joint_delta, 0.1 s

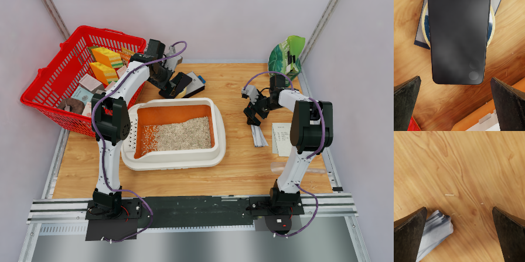R joints -4 111 71 -31 -30 -58, 403 -271 20, 31 48 -82, 86 -50 3, 88. L joints -19 128 118 -50 10 18, 495 123 110, 40 -32 -86, -63 -78 -1, 88. Camera -182 22 934, 48 -3 -87, -3 -100 2

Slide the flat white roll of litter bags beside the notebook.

R493522524473486470501
